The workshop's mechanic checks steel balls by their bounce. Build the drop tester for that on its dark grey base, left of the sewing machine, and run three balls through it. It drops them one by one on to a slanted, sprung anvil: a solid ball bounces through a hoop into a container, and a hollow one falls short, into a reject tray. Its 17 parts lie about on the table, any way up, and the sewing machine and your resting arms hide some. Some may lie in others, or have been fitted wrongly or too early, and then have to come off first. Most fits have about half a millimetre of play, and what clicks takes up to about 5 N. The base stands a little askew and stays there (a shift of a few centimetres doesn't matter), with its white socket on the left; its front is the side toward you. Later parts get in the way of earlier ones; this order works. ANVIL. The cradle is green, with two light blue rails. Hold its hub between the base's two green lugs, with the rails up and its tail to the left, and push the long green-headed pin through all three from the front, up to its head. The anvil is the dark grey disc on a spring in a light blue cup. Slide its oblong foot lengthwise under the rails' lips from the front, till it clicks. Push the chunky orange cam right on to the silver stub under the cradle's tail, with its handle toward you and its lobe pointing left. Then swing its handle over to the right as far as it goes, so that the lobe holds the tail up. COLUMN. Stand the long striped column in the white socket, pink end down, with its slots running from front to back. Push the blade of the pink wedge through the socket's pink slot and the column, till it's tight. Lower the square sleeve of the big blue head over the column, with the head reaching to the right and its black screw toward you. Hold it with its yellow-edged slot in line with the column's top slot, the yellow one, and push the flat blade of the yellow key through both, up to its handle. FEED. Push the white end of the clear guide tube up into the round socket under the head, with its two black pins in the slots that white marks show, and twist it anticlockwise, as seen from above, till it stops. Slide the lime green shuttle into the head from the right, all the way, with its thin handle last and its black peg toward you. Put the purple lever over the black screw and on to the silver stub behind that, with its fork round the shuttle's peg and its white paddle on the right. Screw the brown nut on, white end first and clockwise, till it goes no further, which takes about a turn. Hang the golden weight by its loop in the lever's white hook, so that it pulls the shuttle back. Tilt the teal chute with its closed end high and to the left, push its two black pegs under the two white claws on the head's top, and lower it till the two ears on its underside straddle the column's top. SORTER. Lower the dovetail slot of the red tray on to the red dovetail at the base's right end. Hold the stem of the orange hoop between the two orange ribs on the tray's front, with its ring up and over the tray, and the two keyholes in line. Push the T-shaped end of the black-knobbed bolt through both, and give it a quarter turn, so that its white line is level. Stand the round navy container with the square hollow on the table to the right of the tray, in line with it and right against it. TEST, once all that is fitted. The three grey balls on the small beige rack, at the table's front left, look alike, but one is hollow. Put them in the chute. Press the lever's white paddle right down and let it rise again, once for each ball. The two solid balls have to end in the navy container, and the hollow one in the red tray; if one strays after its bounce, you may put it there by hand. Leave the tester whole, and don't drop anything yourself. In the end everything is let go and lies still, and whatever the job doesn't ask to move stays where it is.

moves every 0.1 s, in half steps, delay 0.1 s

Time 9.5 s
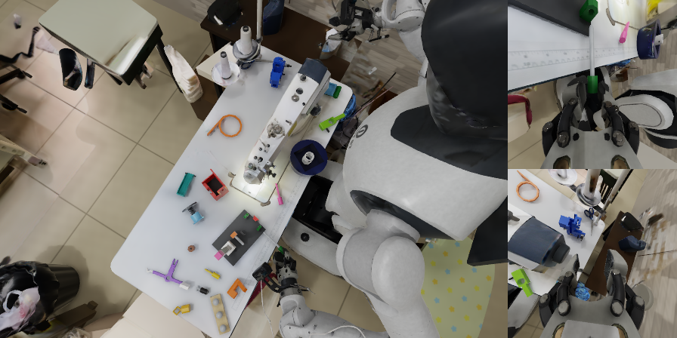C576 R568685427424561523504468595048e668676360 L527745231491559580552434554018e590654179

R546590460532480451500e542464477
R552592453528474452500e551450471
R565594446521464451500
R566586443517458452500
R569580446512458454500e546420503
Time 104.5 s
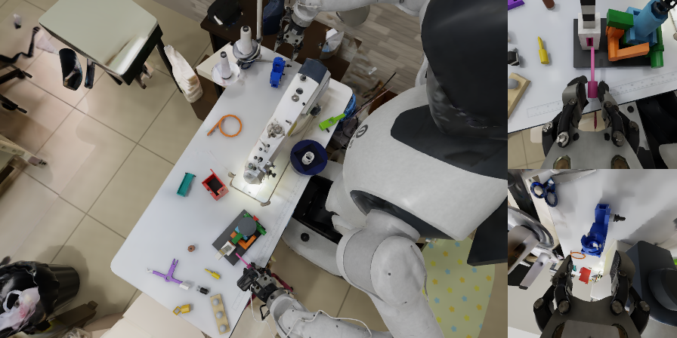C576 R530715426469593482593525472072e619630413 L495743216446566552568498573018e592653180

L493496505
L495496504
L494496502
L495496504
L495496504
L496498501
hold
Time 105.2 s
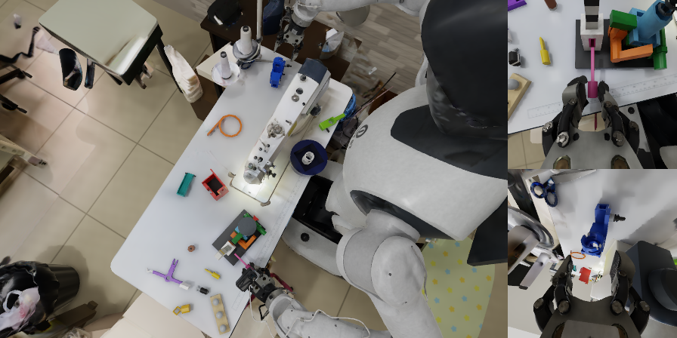C576 R530715426469593482593525472072e619630413 L493743216445565552568498574018e592654180

hold
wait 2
L495500504499500498490
L492500507497500497490
L489500511
L489500511
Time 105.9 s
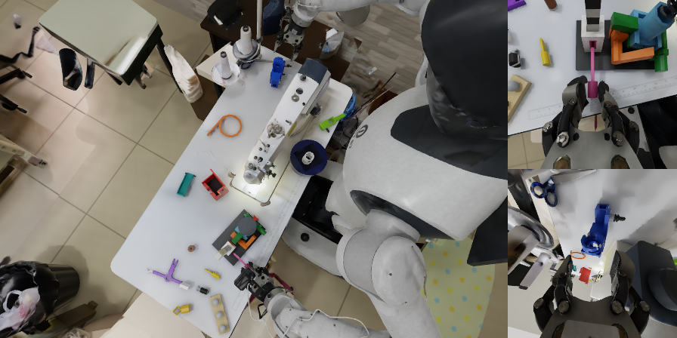C576 R530715426469593482593525472072e619630413 L492743217446567551567498574018e591654180

L491500510
L492500507
L492500507
L490500508
L491500510
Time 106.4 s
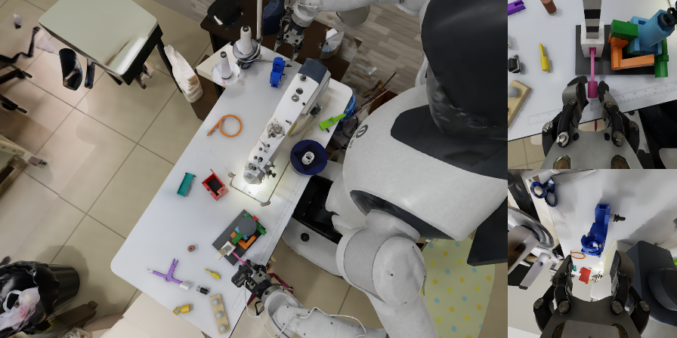C576 R530715426469593482593525472072e619630413 L490743219446567551568498574018e589656180

L489500511
L492500507
L492498507
L492500507
L489498511
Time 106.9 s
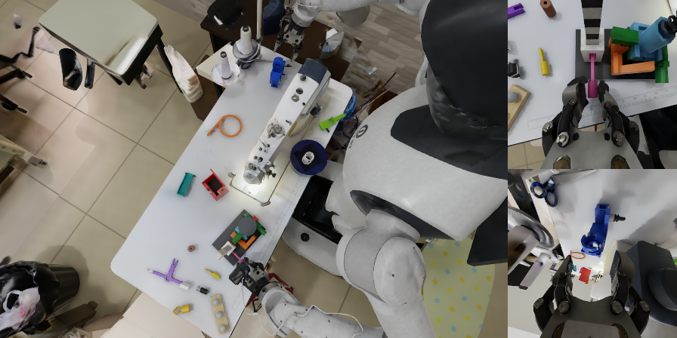C576 R530715426469593482593525472072e619630413 L488743221446567551568498574018e588657180

L487498512
L490498508
L490500508
L489500511
L489498511
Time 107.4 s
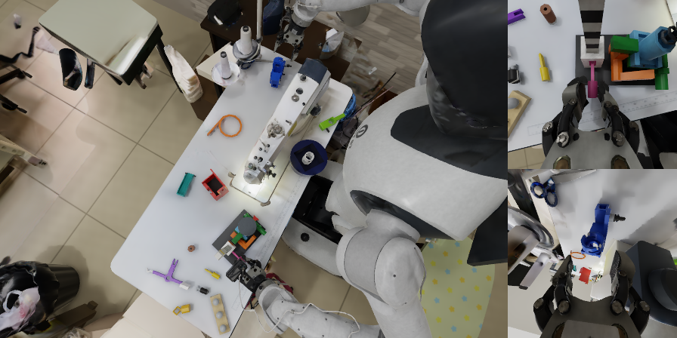C576 R530715426469593482593525472072e619630413 L486743223446567551568498574018e587659180

L489498511
L490500508
L490498508
L490498508
L490496508
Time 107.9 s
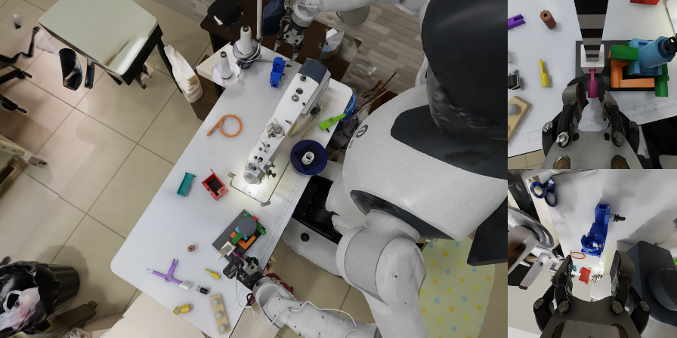C576 R530715426469593482593525472072e619630413 L483743225446567551568498574018e585660180

L492496507
L492496507
L490496508503500501490
L492496507
L500500500500500500490
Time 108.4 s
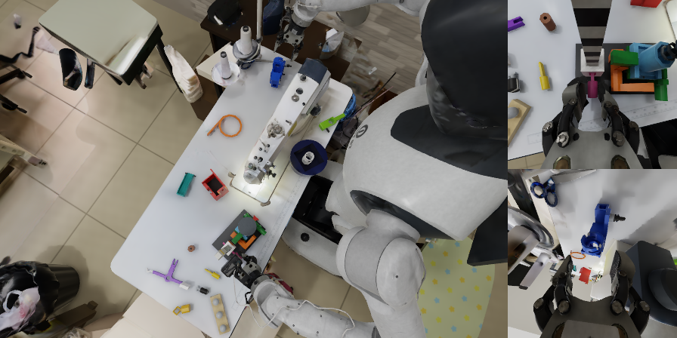C576 R530715426469593482593525472072e619630413 L482743226446567551568498574018e584661180

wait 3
L498500501500500500515
L498500501500500500515
L500500500500500500513
hold
hold
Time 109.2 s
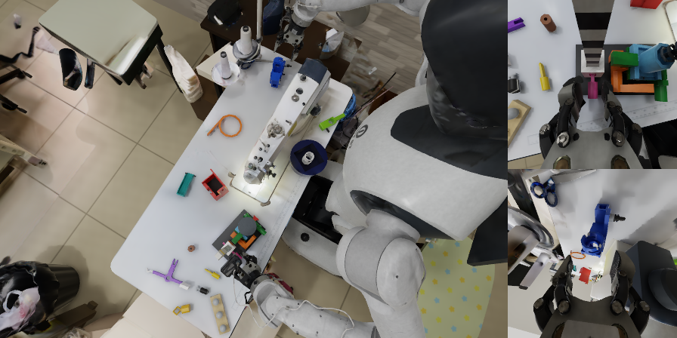C576 R530715426469593482593525472072e619630413 L482742227446567551568498574031e584661180

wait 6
L514488488
L528476474
L523472456500496494500
L509472447497494486500
L469484444492488475500
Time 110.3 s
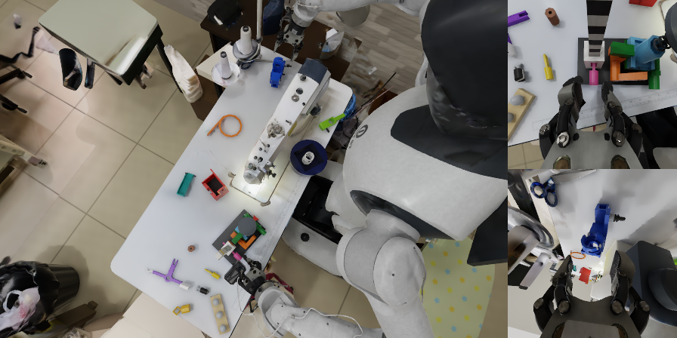C576 R530715426469593482593525472072e619630413 L486739221448569551566495575032e585656178

L434494442488484466500
L403496453478482461500
L393498459468482459500
L405498478466488464500
L421500484467492470500e348480496
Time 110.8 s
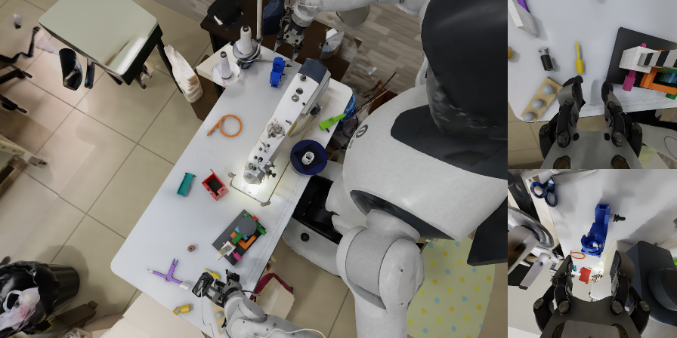C576 R530715426469593482593525472072e619630413 L470739208469591529550490586032e562655172

L445502492475496480500e389478503
L460500492482498488500
L484502498491498495500
L490496502
hold
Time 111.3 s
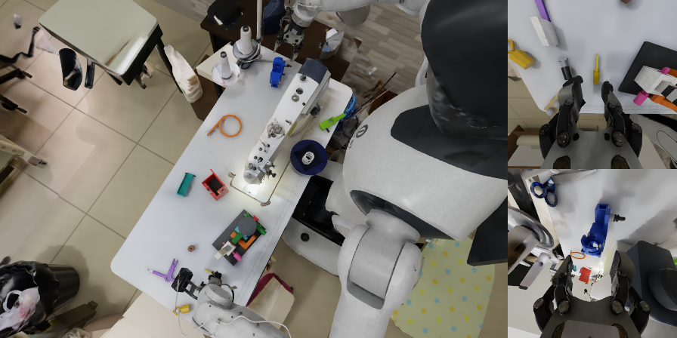C576 R530715426469593482593525472072e619630413 L460739206481598512545498589032e541652173

hold
hold
L511518500500502500500
L525538498499504498500
L532550498
L525550497501502497500
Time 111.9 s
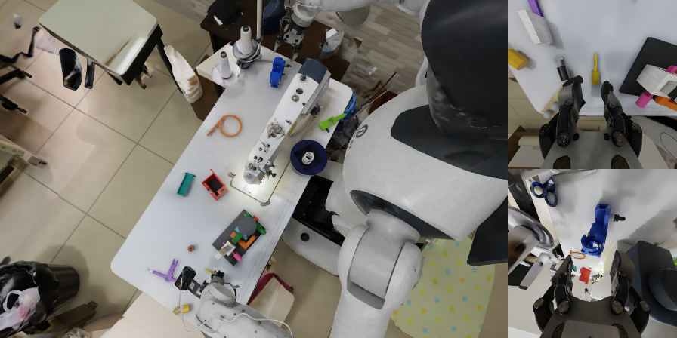C576 R530715426469593482593525472072e619630413 L462744206482598512547498588032e542653173

L514542499
L507534501
L503518503
L501506502
hold
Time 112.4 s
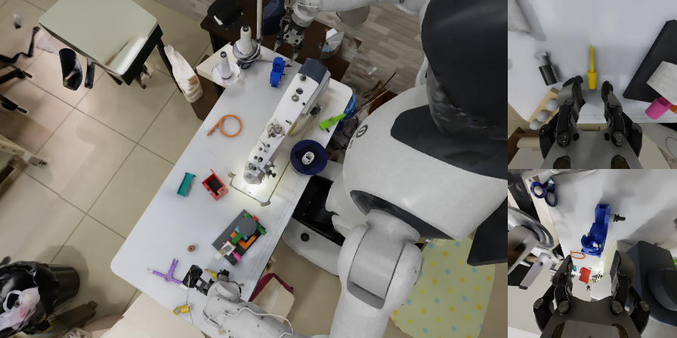C576 R530715426469593482593525472072e619630413 L465752206483598512548498588032e543656174

hold
L498500501500500500468
L498500501500500500468
L500500500500500500480
L500502500500500500487
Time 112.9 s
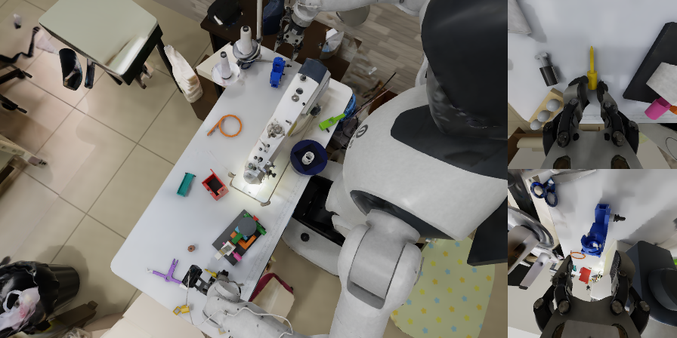C576 R530715426469593482593525472072e619630413 L465751206482598512548498588014e543656174

L502502499500500500487
L502500499500500500487
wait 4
L493480494
L487460488
L491430488504504505490
L506412493508506510490
L532398500512508514490
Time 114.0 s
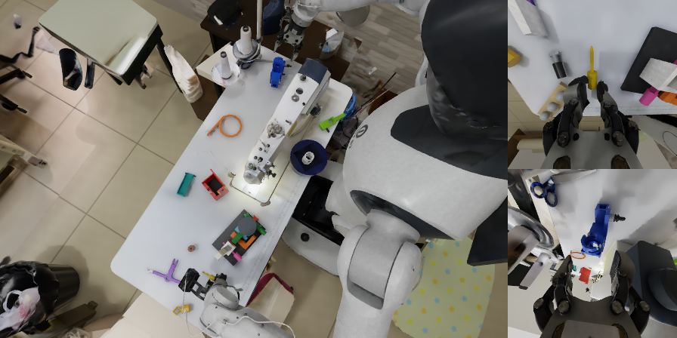C576 R530715426469593482593525472072e619630413 L464742204481597515549496587014e546652172

L551388508517510517490
L561382508519512520490
L559380508518512523490
L560382515519512525490e621466512
L559382519517514527490e618462521
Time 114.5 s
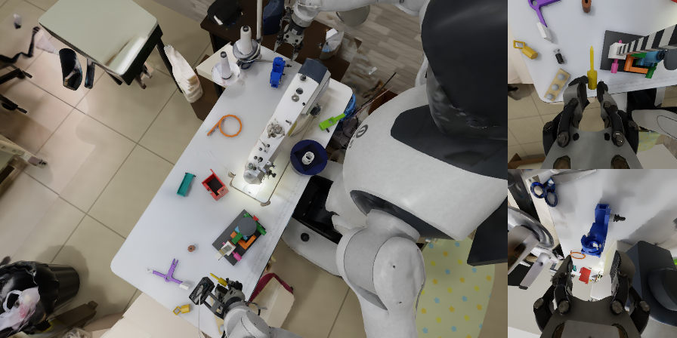C576 R530715426469593482593525472072e619630413 L476717207470590531558491581014e570648169

L561384519512512525490
L560386521507510523490
L549398521503508518490
L541414516501504513490e563456529
L530440510499502509490e542462520
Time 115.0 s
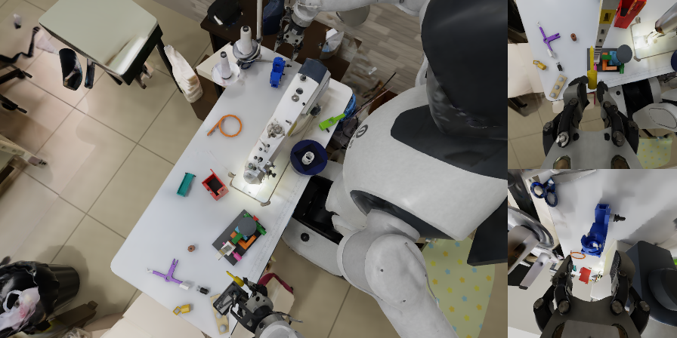C576 R530715426469593482593525472072e619630413 L491687213456577545567496574014e597640177

L521462504498502505490
L510482503
L503494501
hold
hold
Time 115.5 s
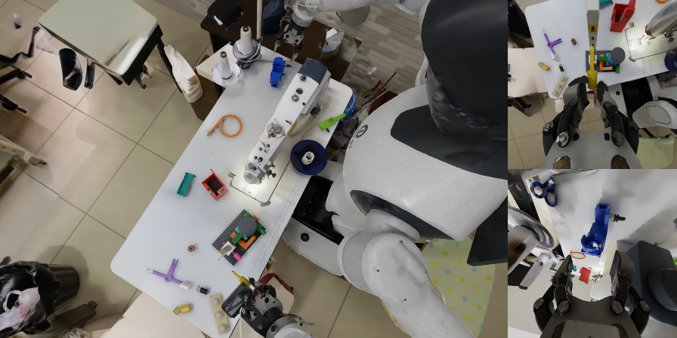C576 R530715426469593482593525472072e618630413 L495680214454576545568498573014e602635180

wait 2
R495518498499498492500
R490538496495496483500
R486546491495494483500
R488544496499496486500
R490538496500498489500
R495534493500498494500e458494491
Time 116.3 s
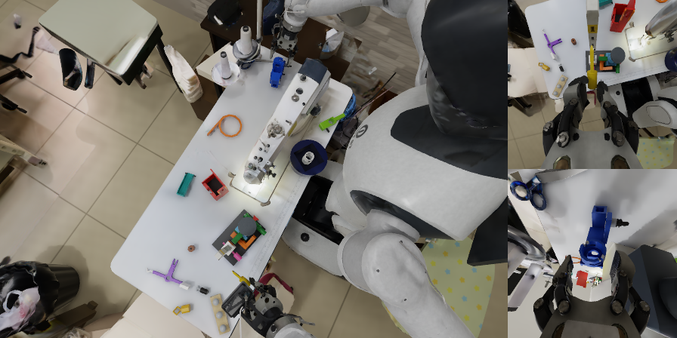C576 R527723425480596478596514474072e606631411 L495680214454576545568498573014e602635180

R498518494e476490494
R503506503
hold
hold
hold
R498498501500500500460
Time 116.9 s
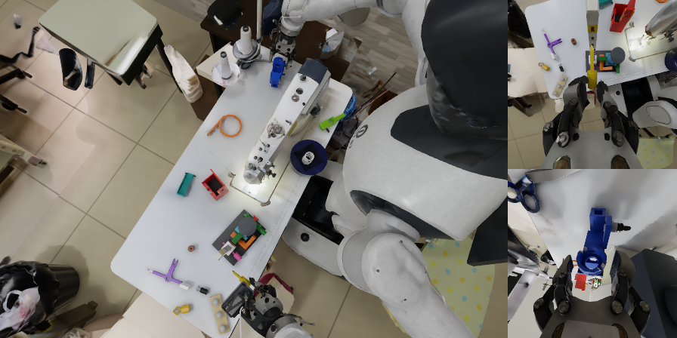C576 R527727424482596478596512475072e602630410 L495680214454576545568498573014e602635180

R498498501500500500460
R500500500500500500460
R500500500500500500460
R500500500500500500460
R500500500500500500460
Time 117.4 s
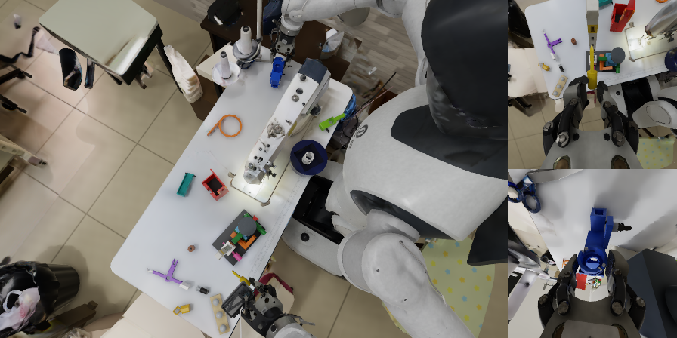C576 R527727424482596478596512475053e602630411 L495680214454576545568498573014e602635180

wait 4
R502478495
R503454492
R485434467493500514490
R467426444486498525490
R451424416479498534490e541474505
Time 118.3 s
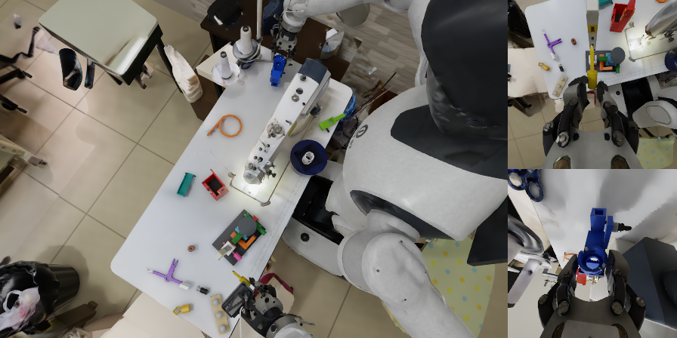C576 R526720421480595477596514474053e606627411 L495680214454576545568498573014e602635180

R440420403475498540490e538480504
R447422394477496535490
R449426393480498532490
R450426386483500526490
R456428384485500521490
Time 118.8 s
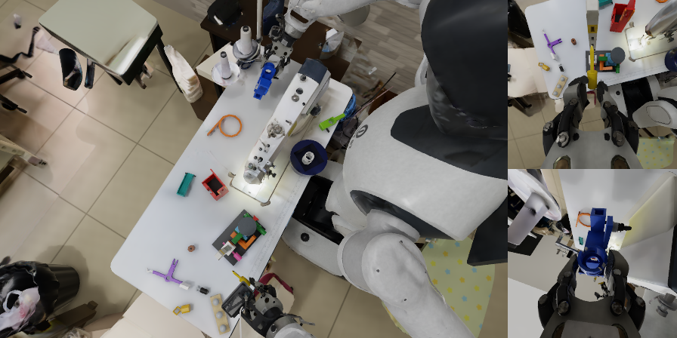C576 R513702397454579459588537471053e614624412 L495680214454576545568498573014e602635180

R459430381485500517490
R461432380487500512490
R463432375490500508490
R464432372490500508490e466502496
R466434373491500506490e459504495
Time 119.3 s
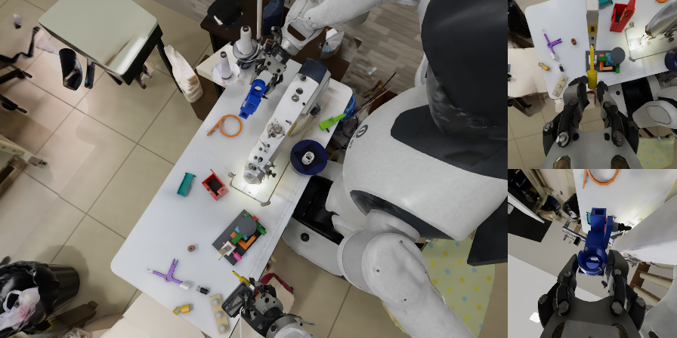C576 R501684365443566452582544463053e611622412 L495680214454576545568498573014e602635180

R468436371491502504490
R469436368491500504490
R471438369489500504490
R472438371486502508490e434508479
R476442370484502509490e430520476
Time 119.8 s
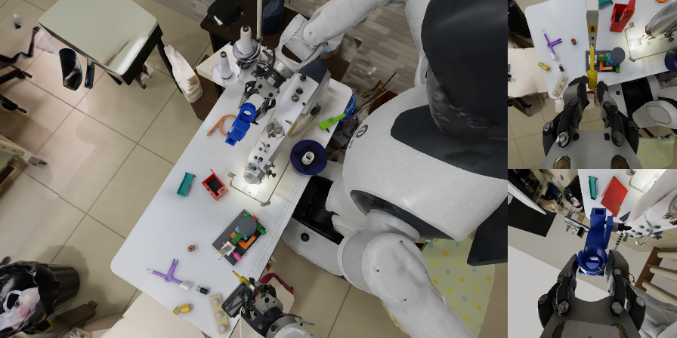C576 R493669334439560449579543456053e597621409 L495680214454576545568498573014e602635180

R480446364477504507490
R485450360473506509490
R495458358463508515490e436562465
R503464357454508519490e439592460
R512480353444506516490
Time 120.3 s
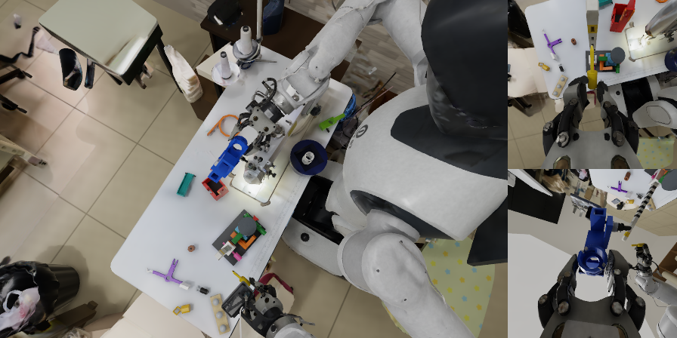C576 R487656302428538442570539440053e580630400 L495680214454576545568498573014e602635180

R514490352442504517490
R514506352441500515490
R513520355441498513490e468652383
R510528373448498510490e490642379
R508528391451496507490
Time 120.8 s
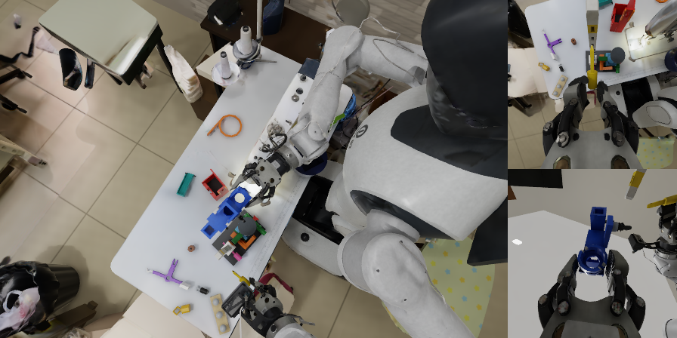C576 R489654266424494435564515424053e569658381 L495680214454576545568498573014e602635180

R502524419464498506490
R503528436474498504490
R501528465486498501490
R501532482494500500490
R499518496e512516487
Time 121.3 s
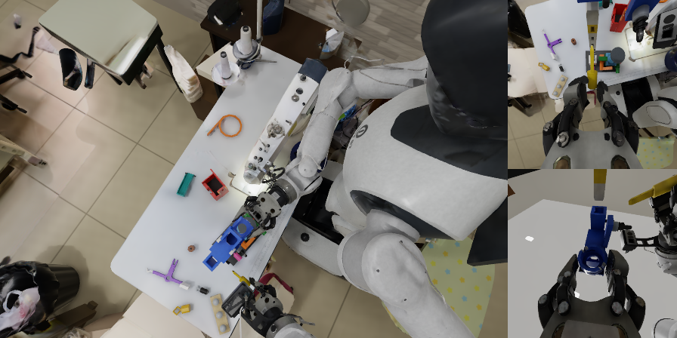C576 R489660250426475438565499424053e570675361 L495680214454576545568498573014e602635180

R501504497
R500496500
R500496500
R502496499
R500496500
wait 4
R503504501
R503508501497500503490
R503508501
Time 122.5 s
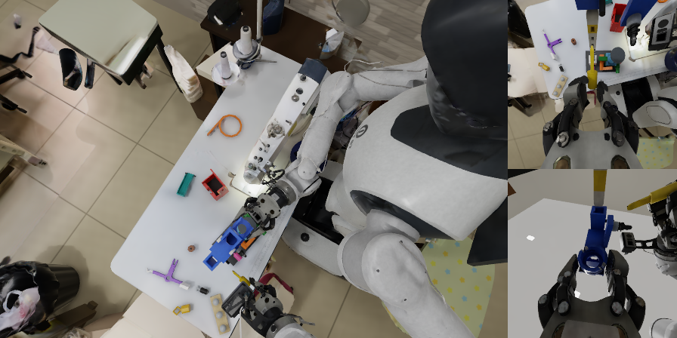C576 R490662250426473438565498424052e571677360 L495680214454576545568498573014e602635180

R501516502
R501514504499500503490
R501518504
R500520504
R499516503
